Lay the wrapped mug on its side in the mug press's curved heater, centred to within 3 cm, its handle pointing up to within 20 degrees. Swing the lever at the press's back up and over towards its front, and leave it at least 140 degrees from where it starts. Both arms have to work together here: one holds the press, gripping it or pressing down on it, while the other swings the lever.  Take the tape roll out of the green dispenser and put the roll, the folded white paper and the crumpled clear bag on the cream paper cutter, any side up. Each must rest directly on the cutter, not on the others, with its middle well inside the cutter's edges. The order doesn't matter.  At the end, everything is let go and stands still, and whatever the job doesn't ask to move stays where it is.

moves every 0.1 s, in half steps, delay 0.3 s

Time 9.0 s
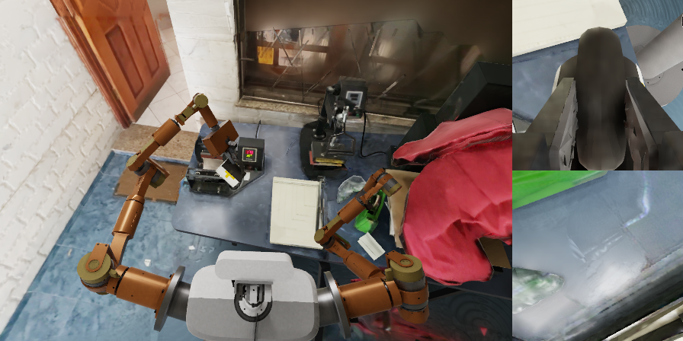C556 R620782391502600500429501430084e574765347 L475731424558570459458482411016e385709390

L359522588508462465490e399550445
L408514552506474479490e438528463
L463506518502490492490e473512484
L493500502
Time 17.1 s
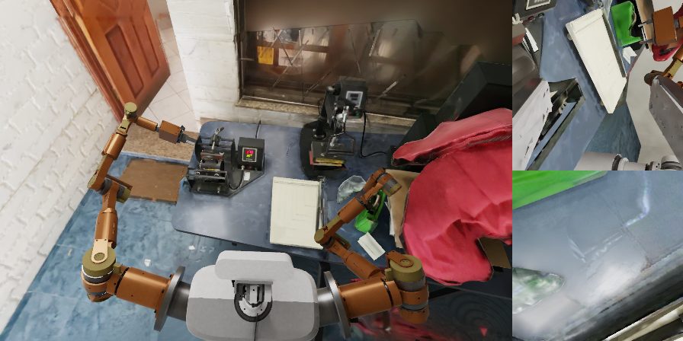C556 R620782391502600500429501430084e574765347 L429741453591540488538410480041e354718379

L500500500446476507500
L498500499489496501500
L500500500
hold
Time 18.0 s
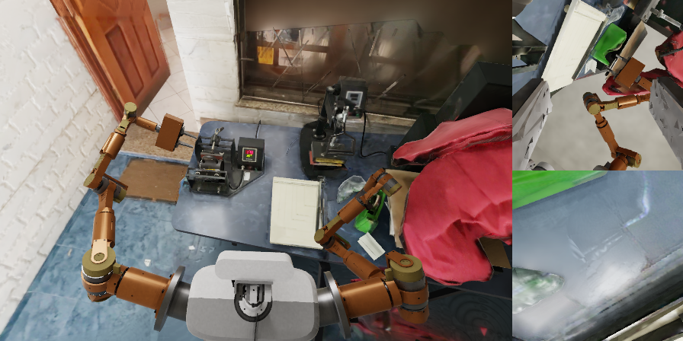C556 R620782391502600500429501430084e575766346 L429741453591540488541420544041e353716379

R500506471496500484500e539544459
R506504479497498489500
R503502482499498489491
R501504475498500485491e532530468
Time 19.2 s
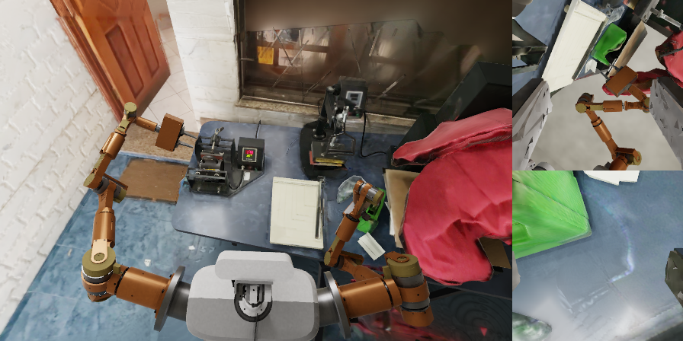C556 R622784377532595496432519429060e587780328 L429741453591540488541420544041e353716379

R510506480499500489494e535514479
R513508477500500487494e543516473
R517510476498500487500
R515510477498500487500
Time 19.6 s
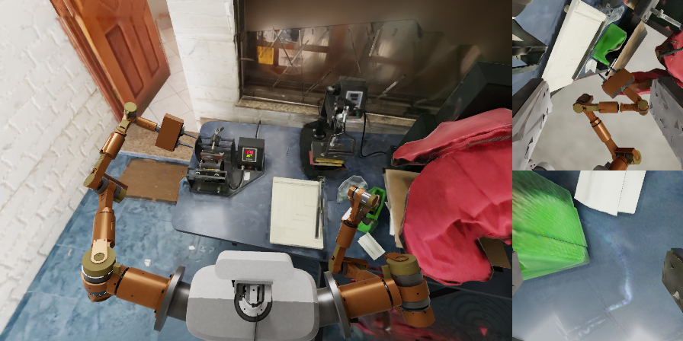C556 R623785372540591494435524428056e592783322 L429741453591540488541420544041e353716379

R516510475498500487500
R510508480498500491500e525510478
R511508483498500491495e531508480
R518508482499500489495
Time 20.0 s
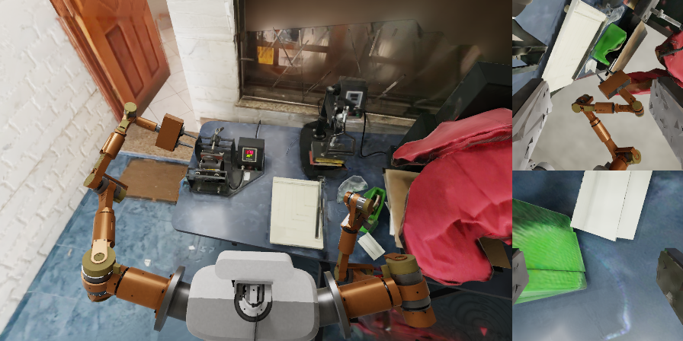C556 R626787367549587493438529427054e597786316 L429741453591540488541420544041e353716379

R518510480498500491500
R519512478498500491500
R517512478499500489500
R516510482499498489500e529506473
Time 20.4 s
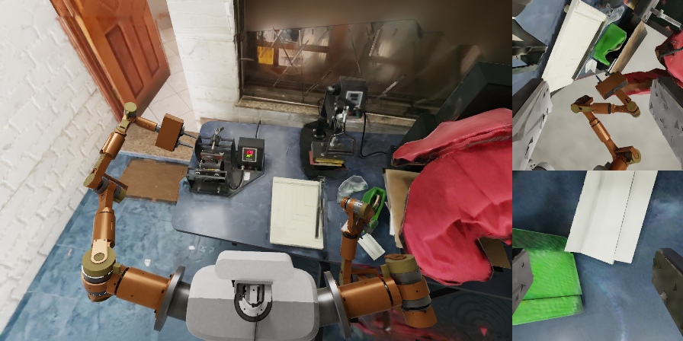C556 R629789363554584492440532427050e602788311 L429741453591540488541420544041e353716379

R513508483498498491500e531504480
R515508486498500493500
R512508487498500493500
R512506489498500493500
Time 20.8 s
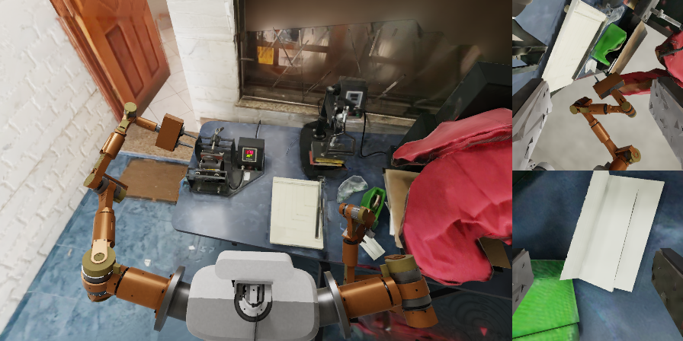C556 R633791359561579492443537427050e605789305 L429741453591540488541420544041e353716379

R510506488
R509506490499500496500
R507504490
R507504492499500496500e519500491
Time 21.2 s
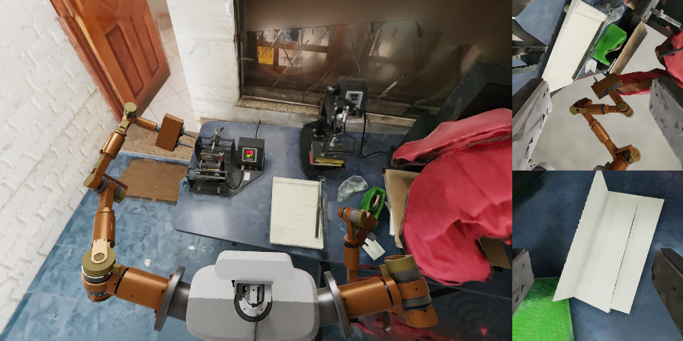C556 R634793357564577491444538426050e608790301 L429741453591540488541420544041e353716379

R506504493e521500494
R506502493499500496500
R506502493
R506504495
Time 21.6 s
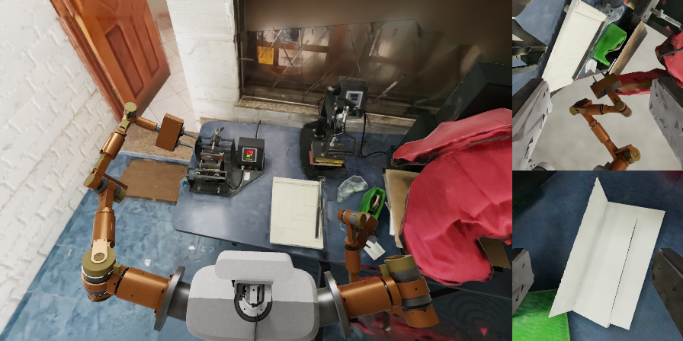C556 R636793355566575491445539426050e610790299 L429741453591540488541420544041e353716379

R506504495501500498500
R504502495
R504502495499500498500
R503502497
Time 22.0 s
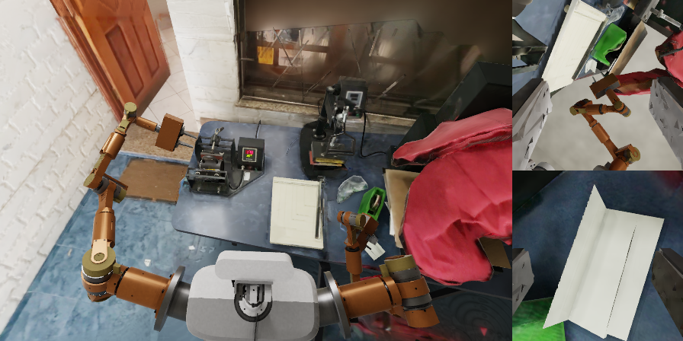C556 R637794354567573491446540426050e611790297 L429741453591540488541420544041e353716379

R503502497
R503502497501500498500
R503502497
R503502497
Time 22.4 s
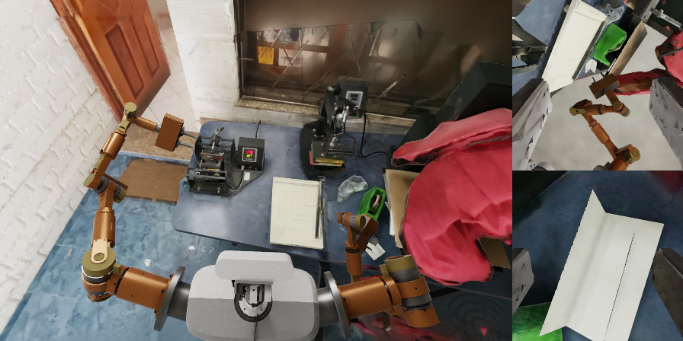C556 R638794353568573490446540426050e612790296 L429741453591540488541420544041e353716379

R503502497499500498500
R503502497
R503502497
R503502497501500498500
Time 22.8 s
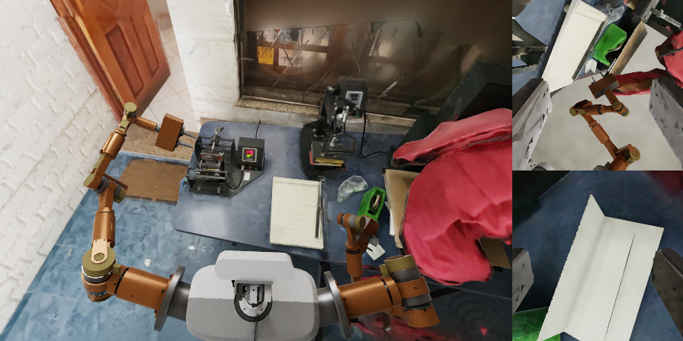C556 R638795352569572491447541426050e612790295 L429741453591540488541420544041e353716379

hold
hold
Re510500503
Re510500503
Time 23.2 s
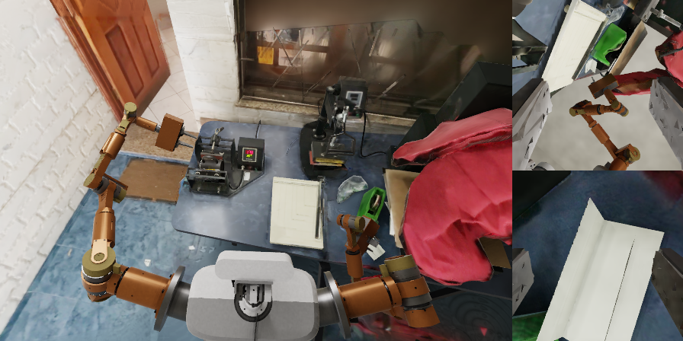C556 R639795352570571490448541426050e613791294 L429741453591540488541420544041e353716379

hold
hold
hold
R510508501500500500495
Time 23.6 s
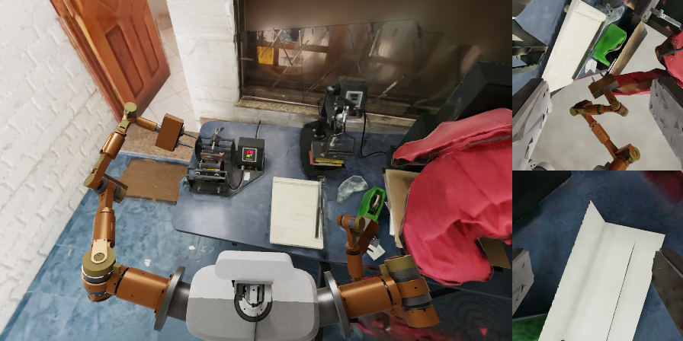C556 R639795352570571490448542426050e614790294 L429741453591540488541420544041e353716379

R518516501500502500495
R516514501
R516514503
R520516502
R516514501
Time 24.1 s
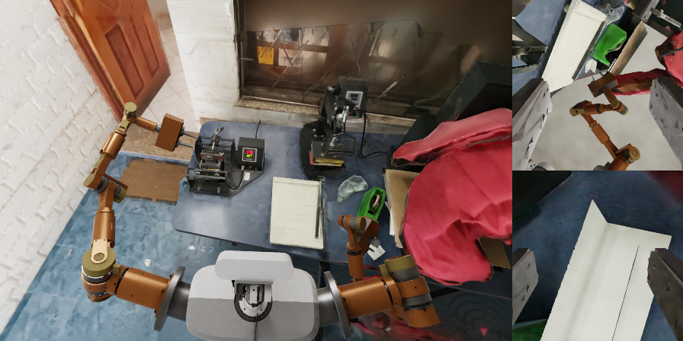C556 R641797352570571490447542426046e615790292 L429741453591540488541420544041e353716379

R515514500
R518518501500502500500
R515514500
R513512500
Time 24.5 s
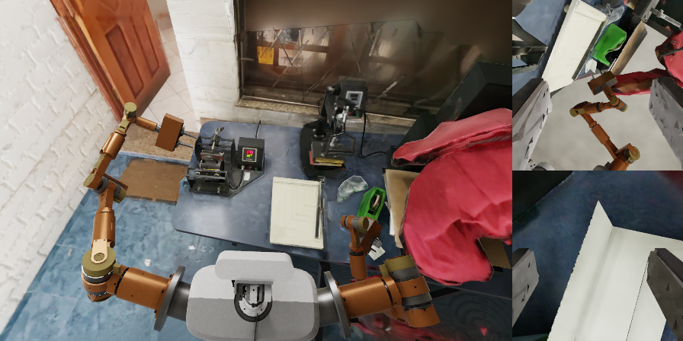C556 R645800352570571490447542426046e616790290 L429741453591540488541420544041e353716379

R517516499
R518516497
R516516496
R513512498
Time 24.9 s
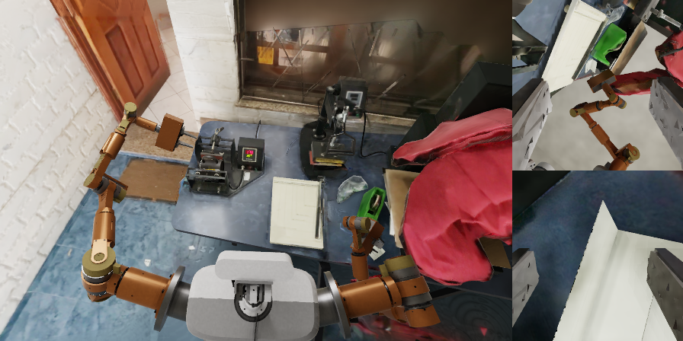C556 R648804353570571490447542427046e617790288 L429741453591540488541420544041e353716379

R511510499
R506506500500500500495
R502502499500500500495
R500500500500500500490
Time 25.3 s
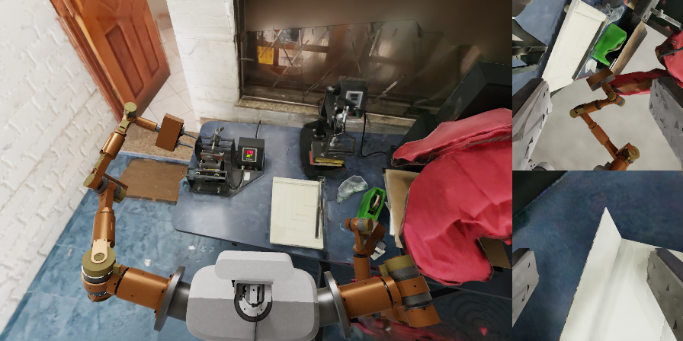C556 R651806352570571490447542427046e618790286 L429741453591540488541420544041e353716379

R500500500500500500490
R500500500500500500490
R500500500500500500490
R500500500500500500490
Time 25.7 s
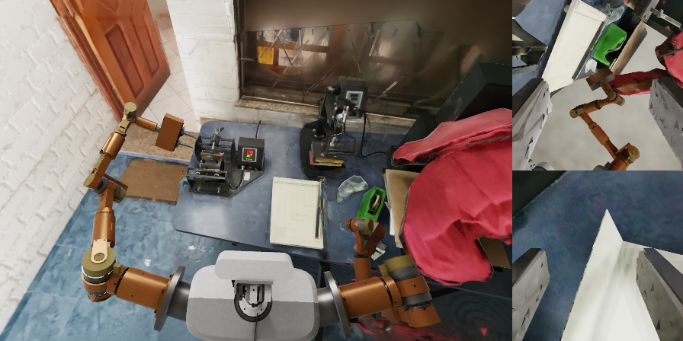C556 R651807352570571489447542426034e619790285 L429741453591540488541420544041e353716379

R500500500500500500490
R500500500500502500490
R500500500500500500491
R500500500500500500493
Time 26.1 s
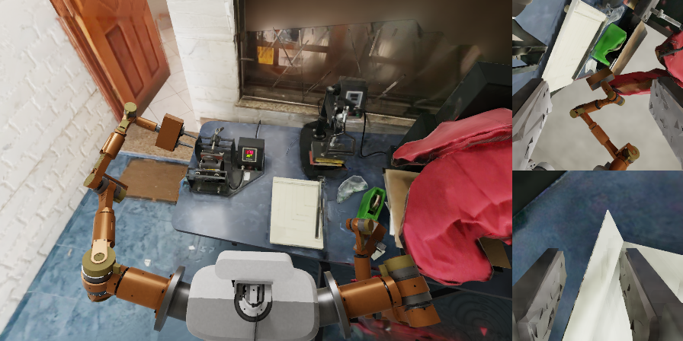C556 R651807352570571490447542426018e619790285 L429741453591540488541420544041e353716379

R500500500500500500494
R498500499500500500495
hold
hold
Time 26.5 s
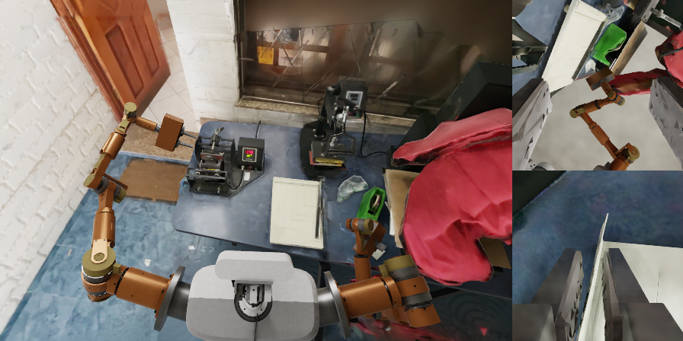C556 R651807352570571489446542427003e619790285 L429741453591540488541420544041e353716379

hold
hold
R494494500
R487486500
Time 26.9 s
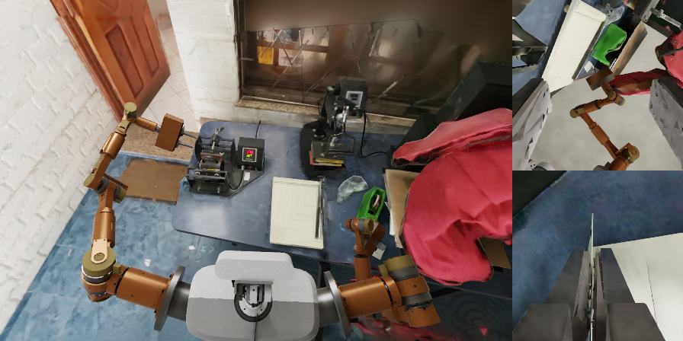C556 R651807352570571489446542427001e619790286 L429741453591540488541420544041e353716379

R482482503
R480482505
R478482504
R485488502
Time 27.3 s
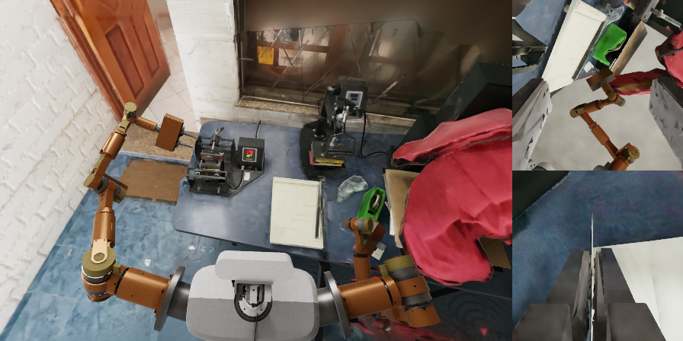C556 R650804352570571489446542427001e618790287 L429741453591540488541420544041e353716379

R485488502
R480484503e503500518
R478482504e502500521
R482482505502500499500
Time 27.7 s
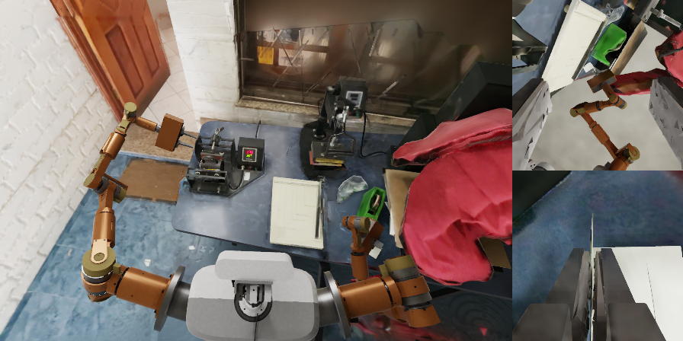C556 R646801352570571489446542427001e617790290 L429741453591540488541420544041e353716379

R484480504505500497500
R484476504505500497500
R484476504505500497500
R484476504507500498500
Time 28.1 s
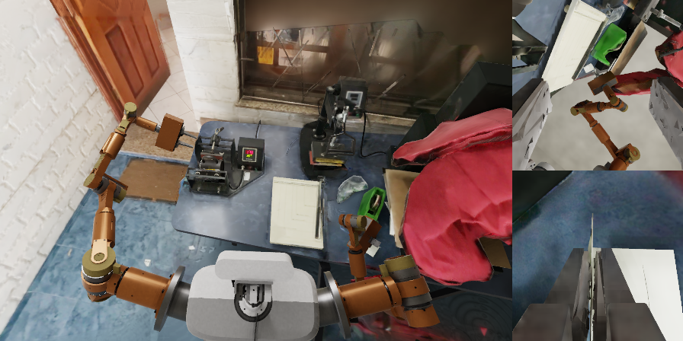C556 R642797353571570490447544427001e616790294 L429741453591540488541420544041e353716379

R487480500
R489480501505500497500
R489476503507500496500
R486474504507500496500
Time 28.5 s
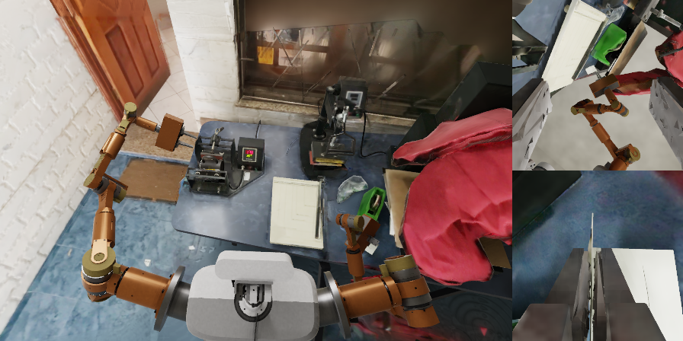C556 R639793354572569493447547429001e615790296 L429741453591540488541420544041e353716379

R486474504507500496500
R487474502507500496500
R487474502507500498500
R487476502507500498500
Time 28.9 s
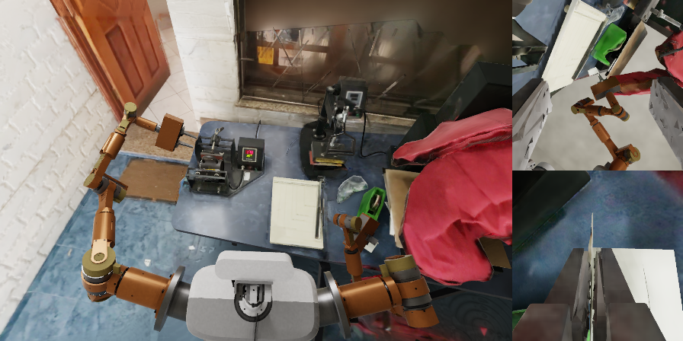C556 R636787354574567496449552432001e614790299 L429741453591540488541420544041e353716379

R486474504507500496500e476500505
R487474502507500496500e472502504
R487476502507500498500
R493486502
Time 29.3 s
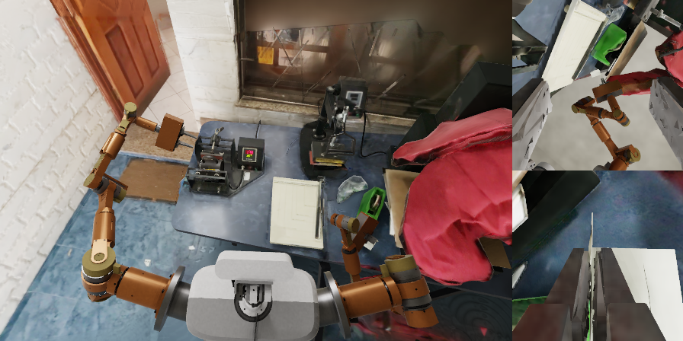C556 R634782355576566499450557434001e612790302 L429741453591540488541420544041e353716379

R498496501
hold
hold
R494500505498494499500e498500499
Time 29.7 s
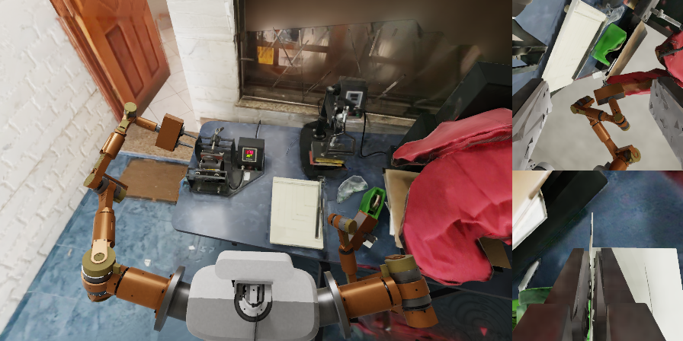C556 R632779355576565501451559436001e609790303 L429741453591540488541420544041e353716379

R482502518494482500500e495500503
R465506535486468504500e489500509
R445508551478452504500e483498514
R428510562474440503500e480498517
R411510570472430502500e477498520
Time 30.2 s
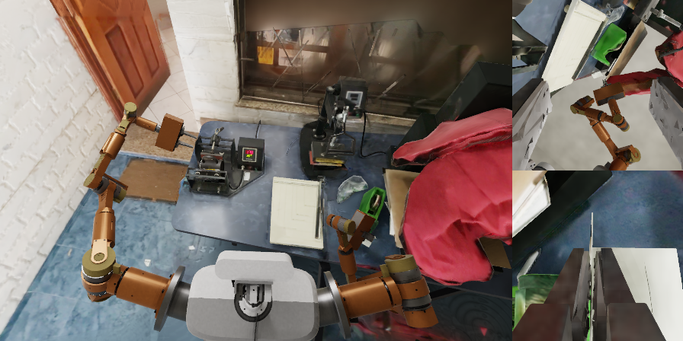C556 R628779359575566508459555427001e608790304 L429741453591540488541420544041e353716379

R396508571471422500500e475496522
R382506567472416496500e473496521
R372504560475414493500e473496521
R366502550478416491500e472494523
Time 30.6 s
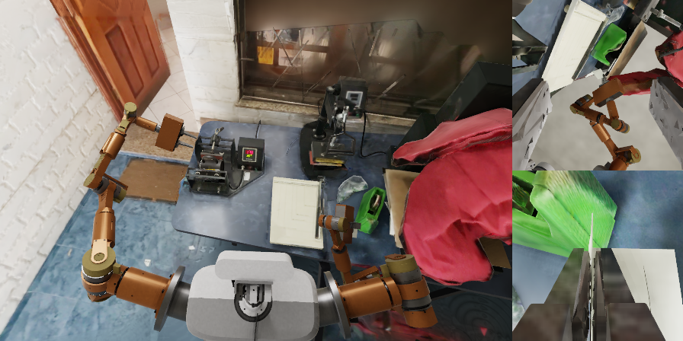C556 R610782373564571529503536407001e604789308 L429741453591540488541420544041e353716379

R367500540480420490500e472494523
R374498530484426489500e475494520
R388498519488434490500e480494517
R405498512490446491500e483494514
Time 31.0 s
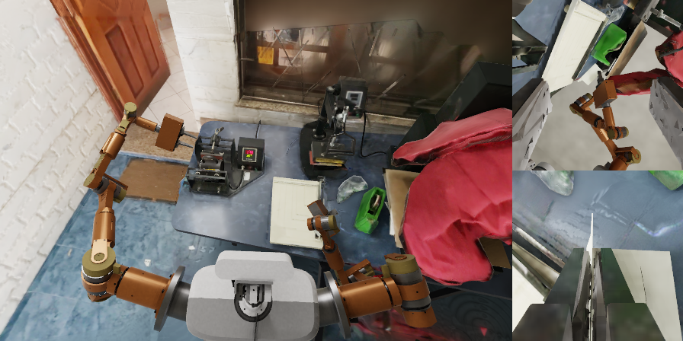C556 R582783384543575551561517423001e599788312 L429741453591540488541420544041e353716379

R429496506494460492500e486496511
R458498502497476495500e492498506
R485500500501492498500e499500502
hold
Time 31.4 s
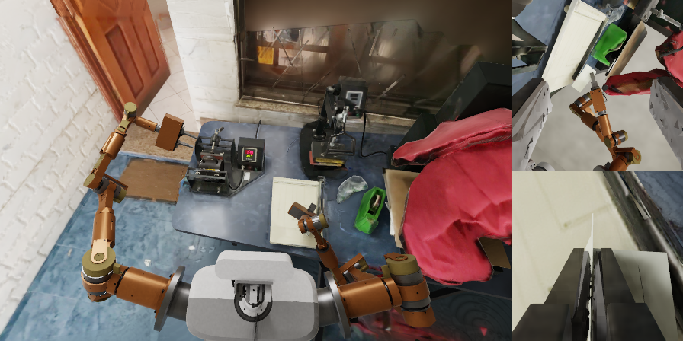C556 R562782387525577559588507453001e595787315 L429741453591540488541420544041e353716379

hold
hold
hold
R500512500
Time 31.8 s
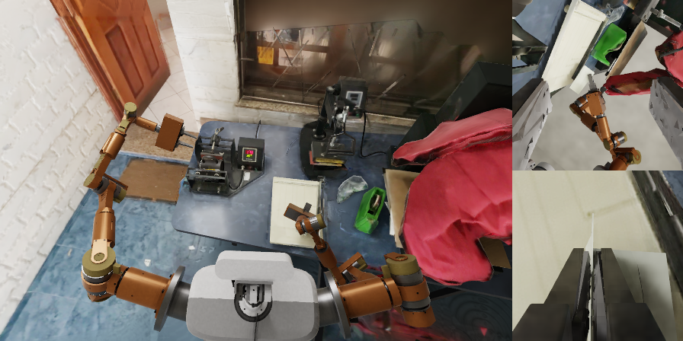C556 R560782387524576560590506457001e595787315 L429741453591540488541420544041e353716379

R500524500
R500518500
R500516500e524500511
R500524500e530500511
R502516501
R500516500
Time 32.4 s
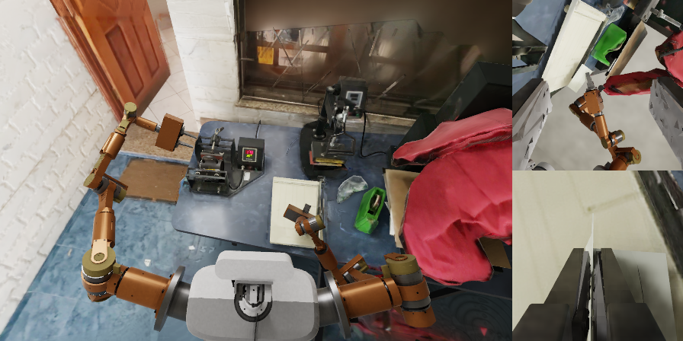C556 R560786387523576560590507456001e597788314 L429741453591540488541420544041e353716379

R500524500
R500518500
R502514501e517500507
R500516500e521500506
